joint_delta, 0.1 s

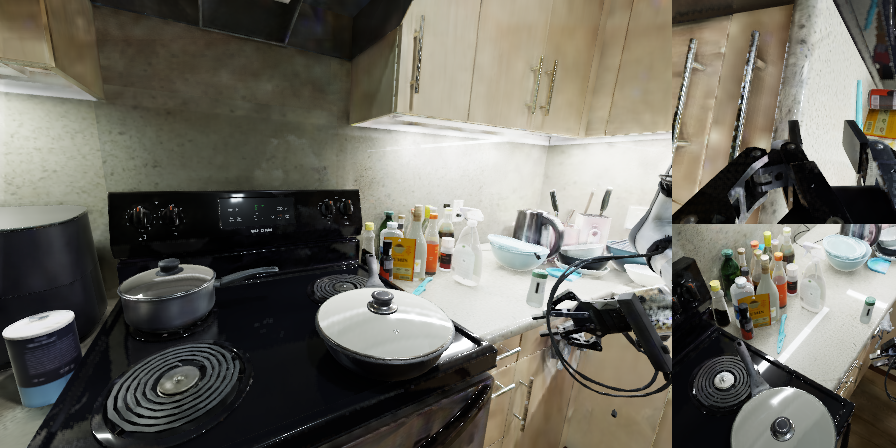R joints -21 29 -25 -132 96 112 -57, 489 -244 3, 74 44 -51, 48 17 86, 35. Camera 165 467 365, 89 -42 -20, -42 -91 2

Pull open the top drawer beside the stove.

R464597525548551447463499
